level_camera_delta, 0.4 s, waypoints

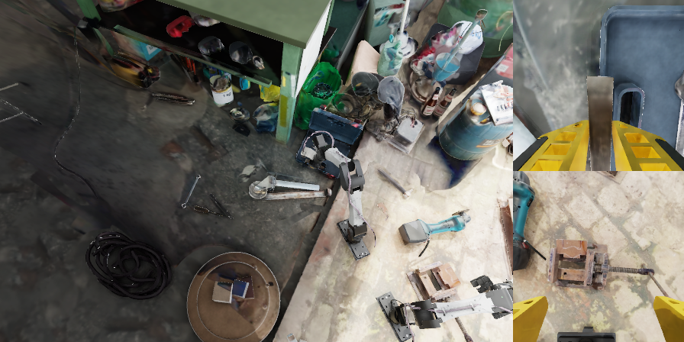R 921 1401 136, 41 90 17, 40 -1 -92, 94. L 330 1714 897, -18 96 21, 45 -11 88, 19. Camera 1775, 0 90 44, 100 0 0

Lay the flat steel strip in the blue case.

R500500500500500500500 L512529597506497502481
